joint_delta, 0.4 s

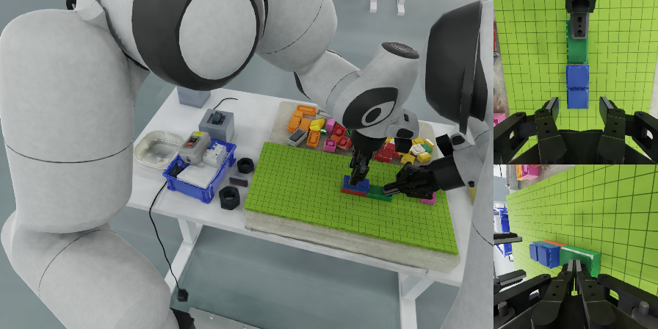R joints 35 27 -52 -132 69 105 -110, 462 -222 44, -1 73 -69, 1 -69 -73, 1. L joints -21 20 -18 -118 10 138 -1, 461 -121 80, 1 0 -100, -100 -2 -1, 50. Camera -115 2 679, 65 18 -74, 26 -96 0

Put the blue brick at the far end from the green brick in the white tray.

R502515506505505510501499 L502505499507496494505500
